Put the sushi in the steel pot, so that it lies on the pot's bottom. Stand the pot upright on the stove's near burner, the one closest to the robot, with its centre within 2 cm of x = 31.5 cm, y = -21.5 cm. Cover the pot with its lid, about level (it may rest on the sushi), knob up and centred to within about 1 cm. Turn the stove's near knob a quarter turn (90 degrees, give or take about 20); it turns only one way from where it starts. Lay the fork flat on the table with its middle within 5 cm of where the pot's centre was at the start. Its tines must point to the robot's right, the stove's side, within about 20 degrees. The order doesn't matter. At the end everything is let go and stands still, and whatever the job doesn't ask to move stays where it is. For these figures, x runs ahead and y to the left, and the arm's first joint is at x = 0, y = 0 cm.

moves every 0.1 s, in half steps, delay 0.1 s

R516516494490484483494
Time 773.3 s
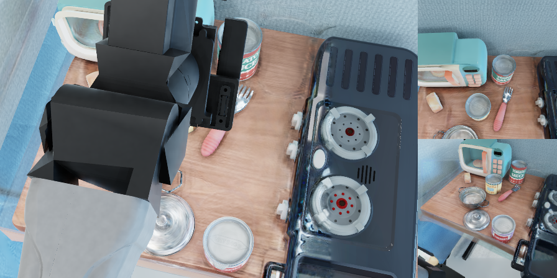C567 R491626316512570570599500483074

R530530489481468467494
R554560480464442446485
R573590472449424432491
R583618465434408426480
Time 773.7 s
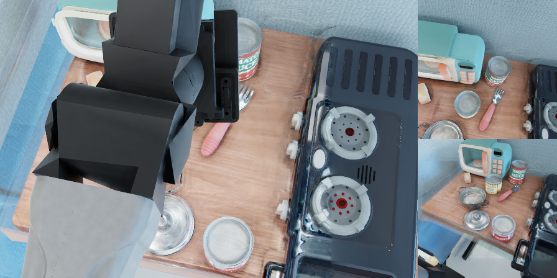C567 R497628316514572568598479503047

R583636456424396424494
R584638453423386430477
R582632452423382436500
R579624454427384445478
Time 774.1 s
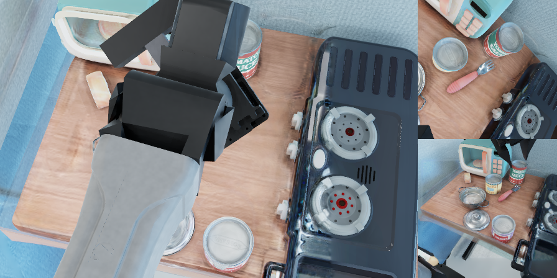C567 R510646311514587547571458557019

R573618456429386454500
R555600460442410469486
R542582463453432480500
R521552474469458490495
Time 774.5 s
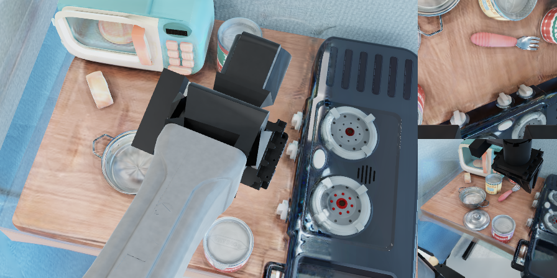C567 R520660306514595527531470590004

R509534482479474495506
R499528485486486499500
R498526483487492501500
R496528483487496503500
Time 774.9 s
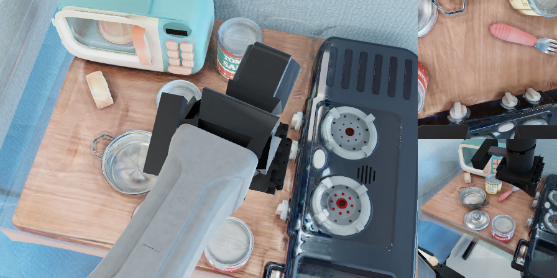C567 R522661306514596525520472594009

R496528483487498503500
R497526481489498503500
R496518483491500502500
R499508487
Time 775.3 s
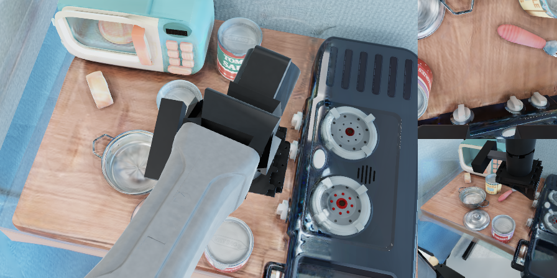C567 R521664304513597521519477595009

R499500496
hold
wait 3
R503522503491500502500
R505544503481500503500
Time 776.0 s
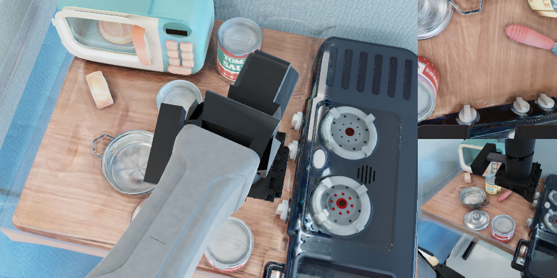C567 R521665303513597519519479596009

R509570504469500507500
R512576509466502506500
R513556515474500504500
R510536517485500501500
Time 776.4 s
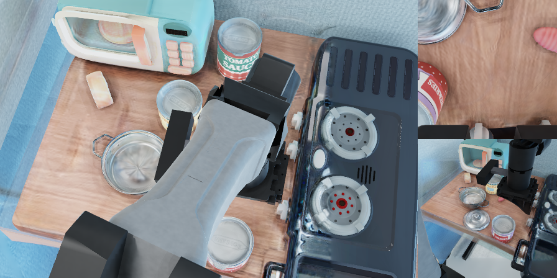C567 R523679302507600499520500598009

R507508514
R502500509
R503492513
R503492513
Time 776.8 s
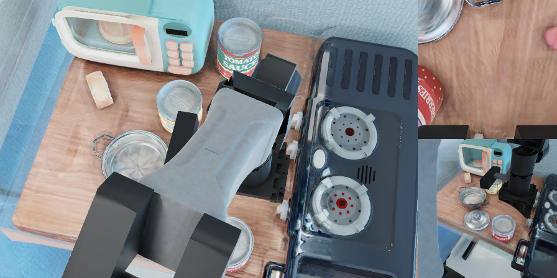C567 R523681302507600496520503598009

R503492513
R503492513
R503492513
R500496510
R499498506
hold
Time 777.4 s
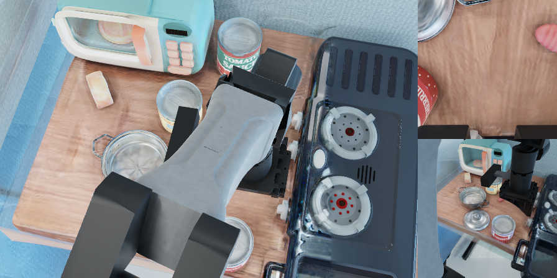C567 R523680304508600497520501598009

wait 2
R502500490
R503502480
R500500473
R496500466
R497494468
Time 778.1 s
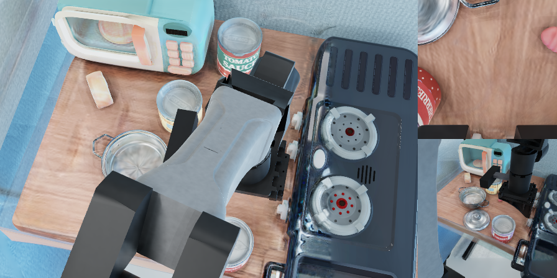C567 R523681302507600496520502598009

R497492468
R499496471
R499498477
R500504484
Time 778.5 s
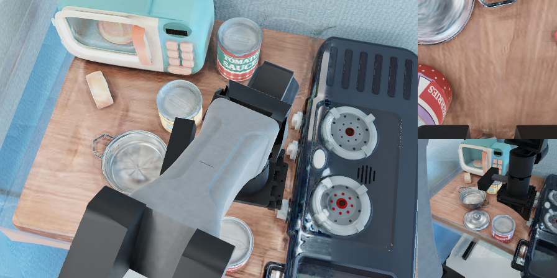C567 R522681299507600496521502598009

R501508488500500500500
R500506490
R500506490
R500506490
R500506490
R500506490
R500506492
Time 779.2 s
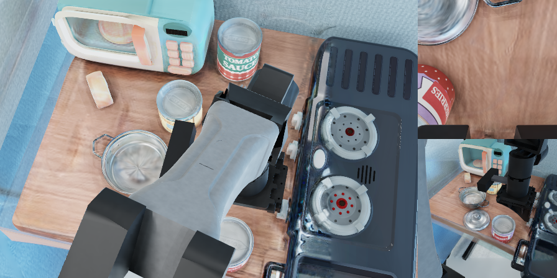C567 R522681299508600497521502598009

R500506492
R500506492
R500506492
R500506492
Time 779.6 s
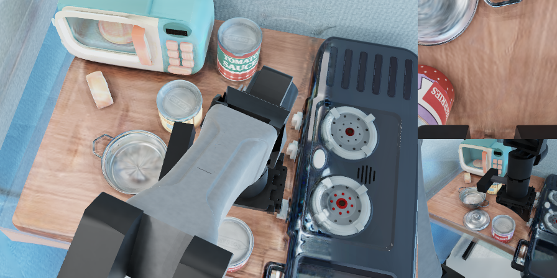C567 R522681299508600498521501598009

R500504492
R500506492
R500506492
R488468499503508503500
R475430508512516503500
R434408535528538511511
R396390571550554516511
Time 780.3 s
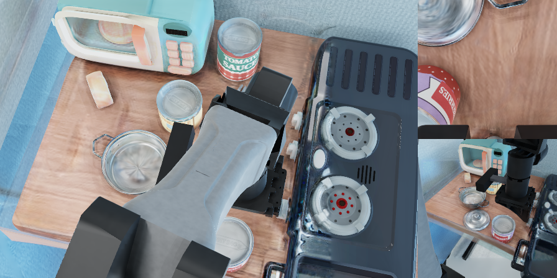C567 R521678297508600498527500596015

R359398605564568526515
R339414613567574537508
R334438616565580547516
R332452624565582555508
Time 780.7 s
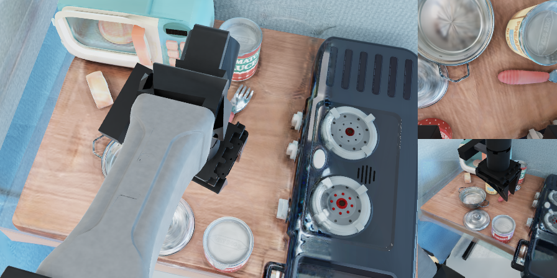C567 R499667311501597524554480582033

R328464629565582561516
R326474630566578566508
R335492618560568566514
R343504612554558565506
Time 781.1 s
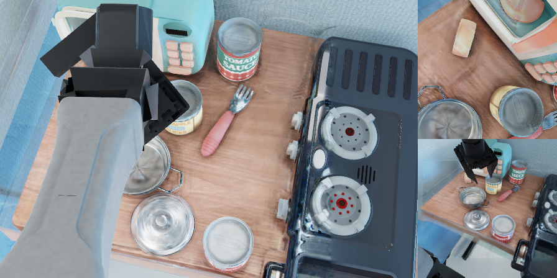C567 R474668326491586550582478553052

R389522592538540548506
R430540574523526530500
R463528549514514518500
R482506533510510511500
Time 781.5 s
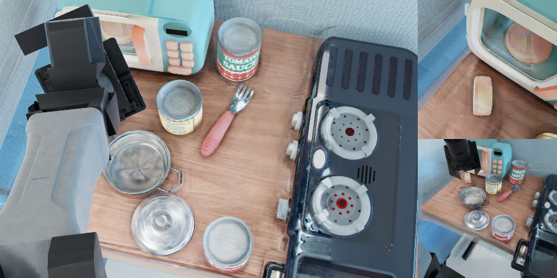C567 R462676334486578560592488538058

R483484527511504507500
R484478525511502505500
R485480521509502504500
R486482517507502504500
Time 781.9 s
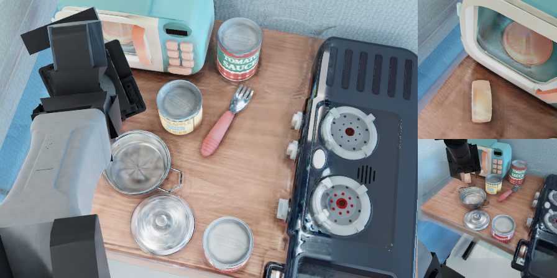C567 R461676336486577563593489535058

R488484514505502503500
R489486512
R491488510
R496488509
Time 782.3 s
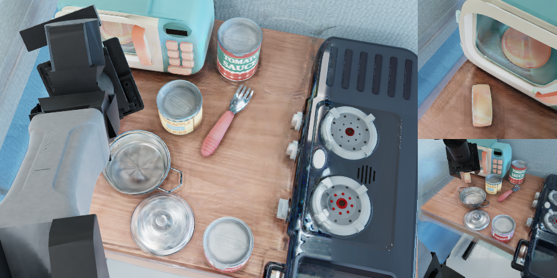C567 R460675337485576564593489534058

R499494506
hold
hold
hold
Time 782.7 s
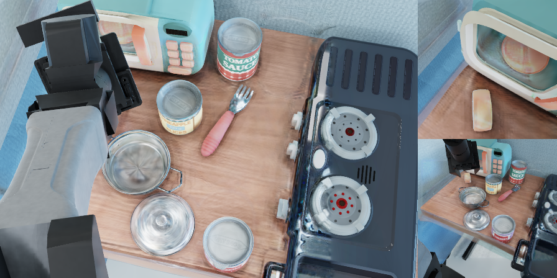C567 R460674338485575565593489534058

R491506520511498505500
R484510539523496508500
R478530548526494511500
R475554543522494510500
R475566527509494506500
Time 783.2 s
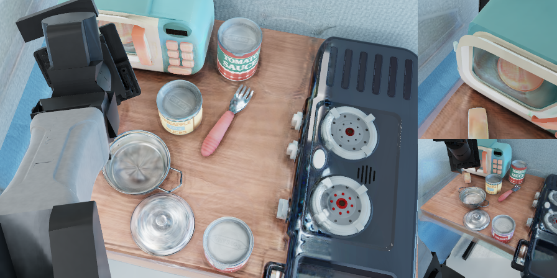C567 R458676345483566573594487533058

R478564515503494505500
R484538506501496504500
R489518502
R493510496
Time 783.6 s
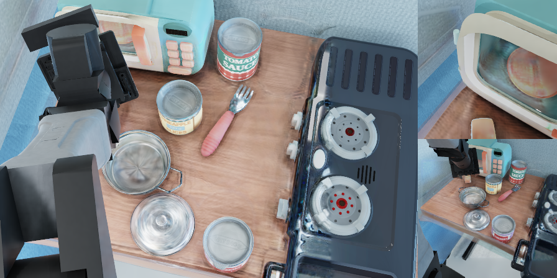C567 R456683348482565574593488534058

R494510492
R495512488
R495514488
R495514486496496501500
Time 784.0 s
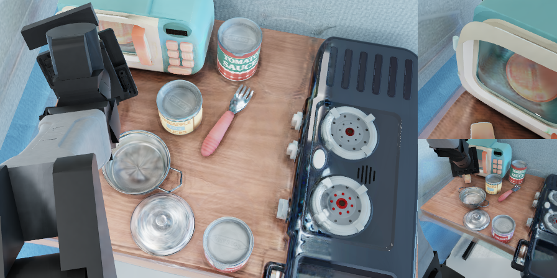C567 R456683349481564575593488534058

R497514487
R498512489
R499508494
R500504498
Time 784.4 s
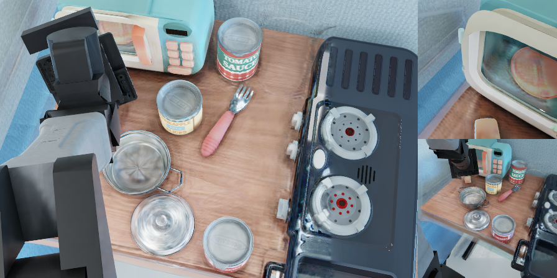C567 R455684347480565573593489535058

R500504498
R502504499
hold
hold
hold
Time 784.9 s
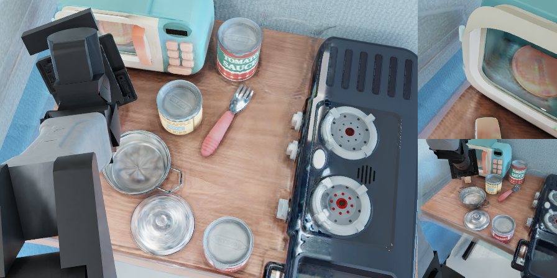C567 R455684347480565573593489535058

hold
R500500500500500500460
R500500500500500500460
R500500500500500500465
R502500500500500500486
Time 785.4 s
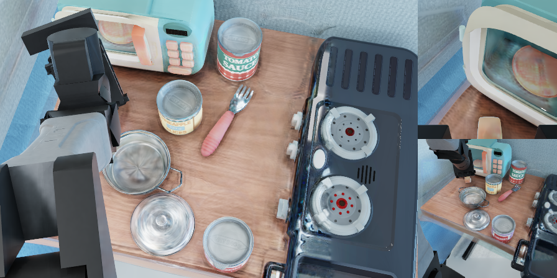C567 R455684347480565573593489535022

R502500499500500500488
R502500499500500500489
R500500498500500500489
R508454483
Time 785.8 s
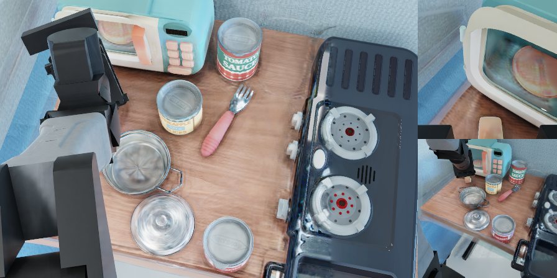C567 R455684347480565573593489535022

R514408466502500500490
R530372427500498502490
R543348401499494504490
R561378369489494503490
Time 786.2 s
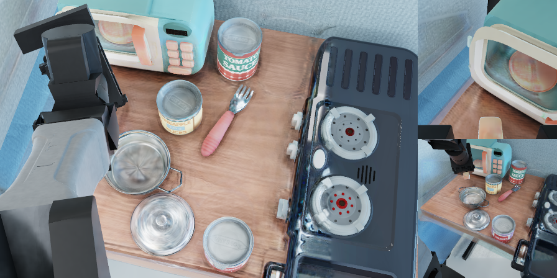C567 R458669340478563574593490536022

R570424340477490503490
R570466324464490504490
R569482319460488505490
R554492357464492506490
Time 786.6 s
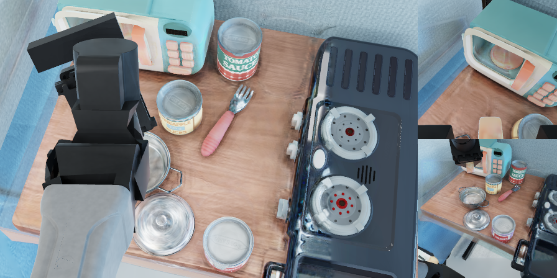C567 R472655319477568570593493537022

R541498391470494505490
R516504434478492505490
R501498463488492505490
R496486484497494503490
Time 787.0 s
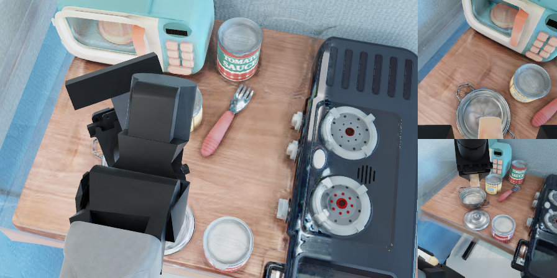C567 R477657306475576560592500538022

R495480495
R500478500
R501478502
R503476505506500499490
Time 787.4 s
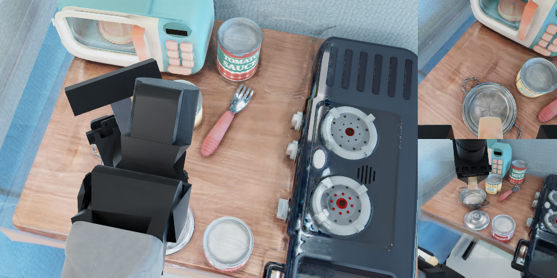C567 R477657304473577558592502540022

R502480507506500499490
R501486504
R500494502
hold
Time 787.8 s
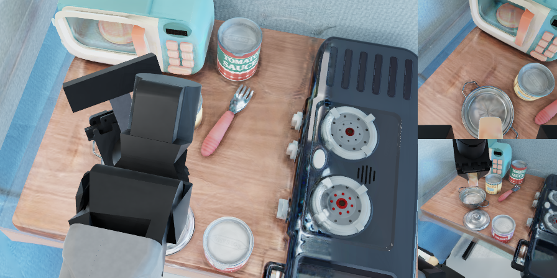C567 R477655305473575560592501540022

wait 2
R495512519510500500490
R489522538518500502490
R483546551523500506490
R478564554523502508490
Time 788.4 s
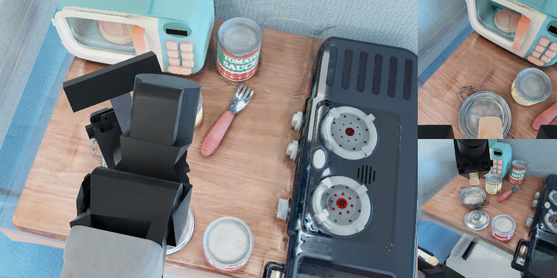C567 R477657308473572564592499540022

R477578552520500509490
R479584551518502509490
R484582541517502506490
R488578534513500505490
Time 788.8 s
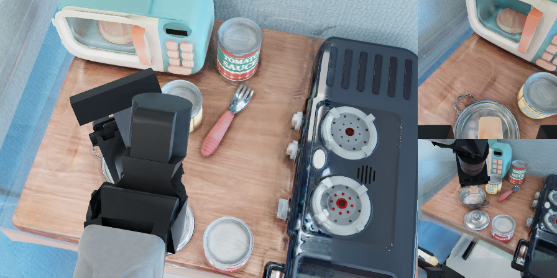C567 R474670313471568567592500540022

R491568520509500504490
R491564510503500503490
R493544504
R493528502
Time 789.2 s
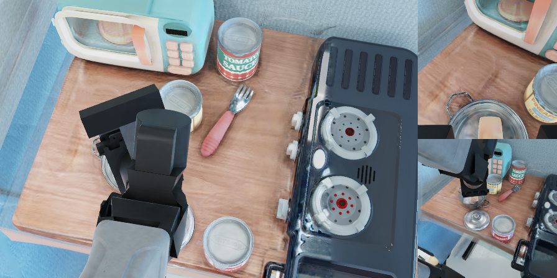C567 R473680314470567568592500540022

R493514502
R492514498
R491516494
R494518492
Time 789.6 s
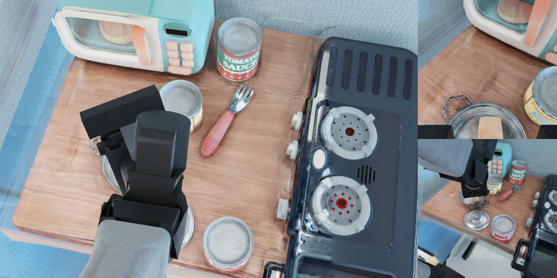C567 R473680315470565570592499540022

R496514493
R499506498
hold
hold
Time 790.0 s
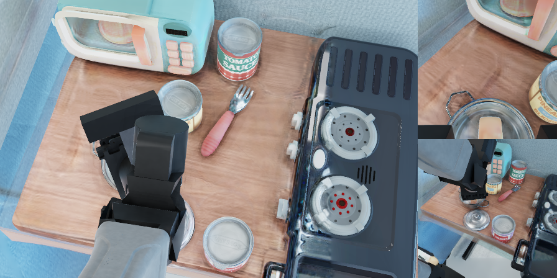C567 R472682315470566569592501540022

hold
hold
R500500498500500500515
R500500498500500500515
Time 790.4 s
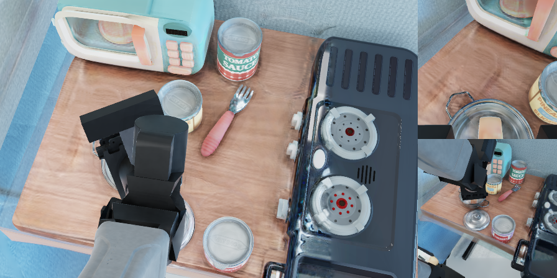C567 R472682315470566569592501540023

R500500498500500500513
hold
hold
hold
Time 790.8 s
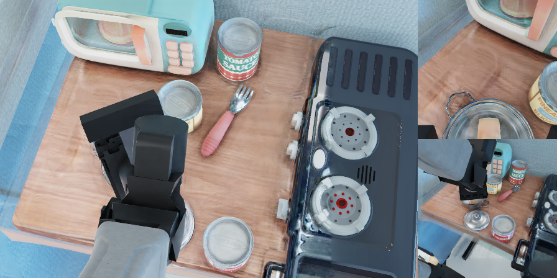C567 R472682314470566569592501540035

hold
R499464496
R498428489
R507404473
R517396463499502498500
R513426437471500491500
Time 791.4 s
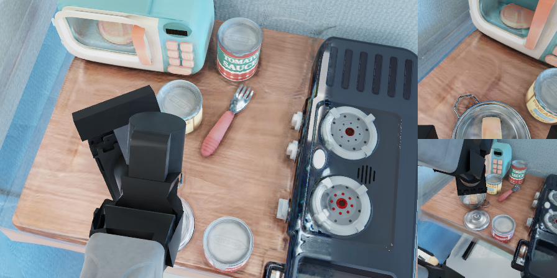C567 R473669313470563572592499540035

R507460413446500485500
R482480423423496471495
R465490434409492459495
R461498457421490462495
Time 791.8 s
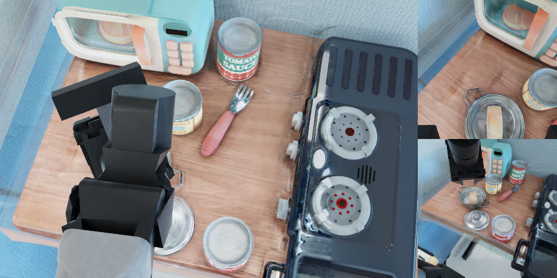C567 R468661308473580553590500545026

R476500471438494468500
R502500467460502478500
R515498473475506484500
R516496477486506490500
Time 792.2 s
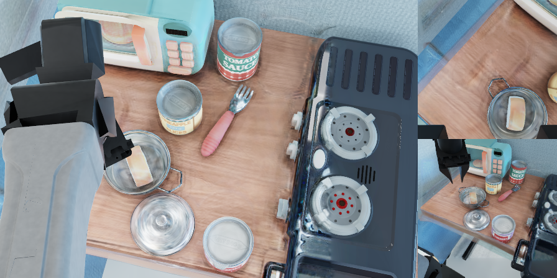C567 R464661306481593531587501549027

R514494487492504492500
R509492496497504495500
R508490500
R505492503
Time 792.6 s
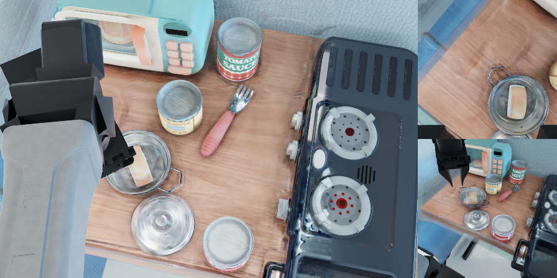C567 R465661304483594528588501547027

R503494503
hold
hold
hold
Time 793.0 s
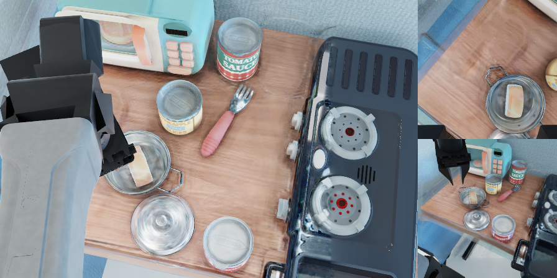C567 R465660304484594529588501547027

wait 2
R494518515502500500500
R489534530506500501500
R486558540506500501500
R484576541508500500500
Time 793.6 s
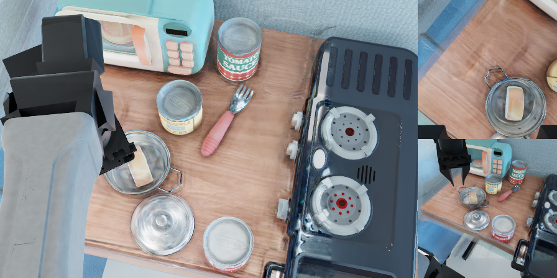C567 R464663307484594529589501546027

R484588531
R488592526504500499500
R492580517504500501500
R498570508504500501500
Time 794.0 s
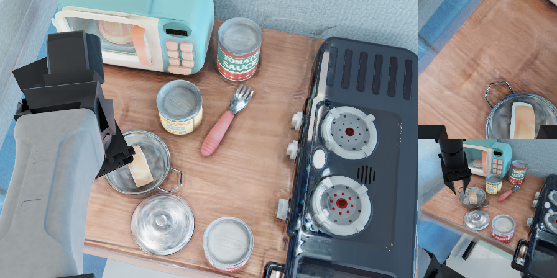C567 R463677309485595527588501547027

R499544504
R499524504
R498510508
R499508506
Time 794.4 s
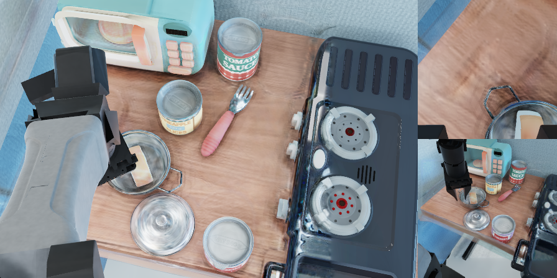C567 R463682310484595528588501547027

R500510500
R499510498
R499510496
R499506496
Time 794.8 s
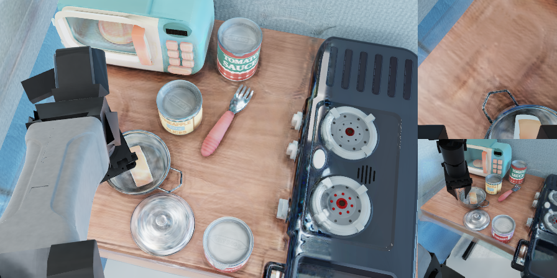C567 R463682310484594529588500547027

hold
hold
hold
hold
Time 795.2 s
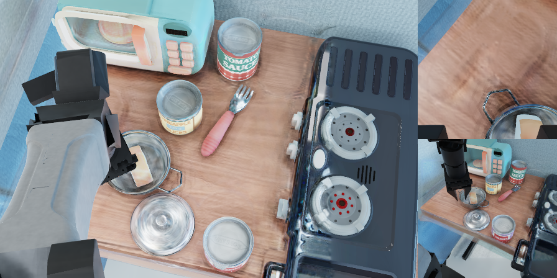C567 R462683310484594529588500547027

hold
hold
R500500498498500500474
R500500498498500500474
R500500498498500500486
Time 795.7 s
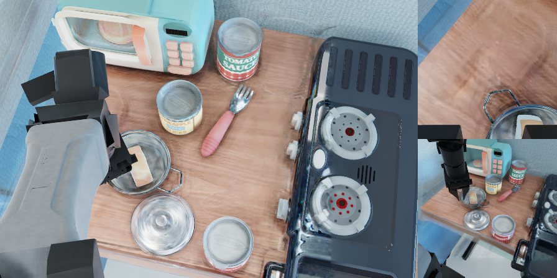C567 R462683310485594529588500547006

R500500498498500500495
R500500498498500500495
R500500498498500500495
R504462491
R508422485500498500495
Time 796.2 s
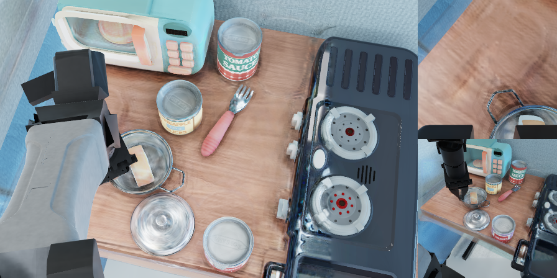C567 R462683310485595529588500547006

R534386479502496500495
R557358485508492500495
R593378482508492502495
R617412469504490501495
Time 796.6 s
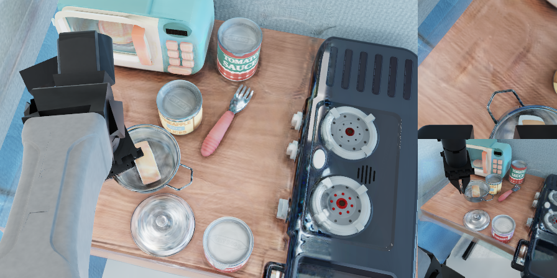C567 R470666308485594530589499546006

R629450453496488501495
R630466449494484501495
R629464460501482502495
R633466471508480502495
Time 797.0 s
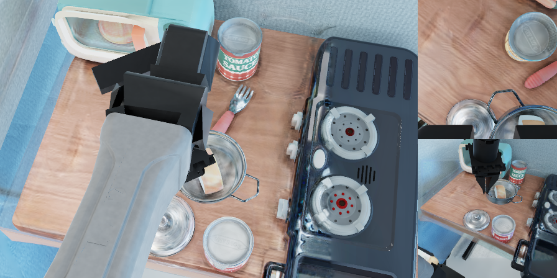C567 R493661300486596526590502543006

R634480473510480500495
R636494474508480500495
R636506476508482500495
R639512480511484498495
